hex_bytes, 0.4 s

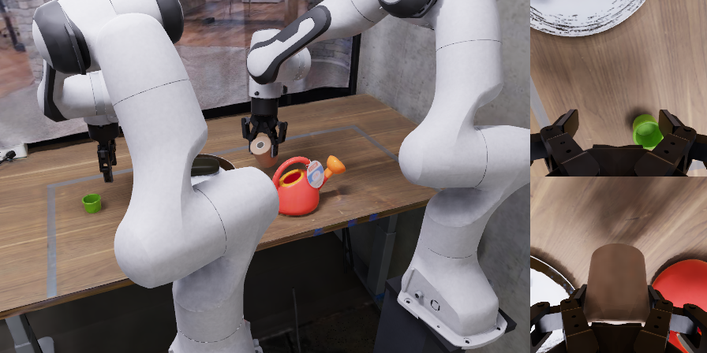R 2 660 1184, -2 97 -25, 88 -10 -46, 57. L -409 672 1085, -2 100 -2, 16 -1 -99, 85. Camera 760, 1 53 85, 100 -1 0

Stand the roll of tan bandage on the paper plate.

69863684181267579ECBE6AA8C58177FF7F981100B
